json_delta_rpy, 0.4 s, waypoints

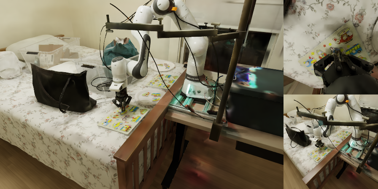R 359 356 27, -6 2 -100, -60 -80 2, 12. Camera -228 1201 718, 41 -77 -49, -88 -47 0

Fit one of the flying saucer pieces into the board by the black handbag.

{"arm": {"position": {"x": 3.4, "y": 3.1, "z": -2.2}, "rotation": {"roll": 0.1, "pitch": -0.1, "yaw": -0.3}, "grip": 0.00}}
